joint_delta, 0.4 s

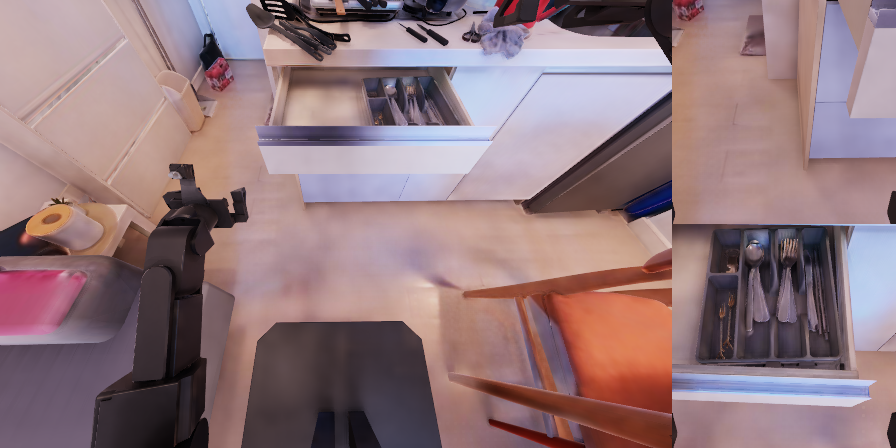R joints -71 49 51 -117 -50 -52 89, 604 -256 175, 74 4 -67, 4 -100 -1, 99. L joints -7 -10 8 115 12 -3 -41, 526 280 -105, 93 2 -37, 1 -100 -1, 99. Torso joints 140. Base. Camera 217 25 282, 50 -2 -86, -1 -100 1

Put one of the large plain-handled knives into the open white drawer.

R340514606560374504501500 L489489513504515495504500 B500500500
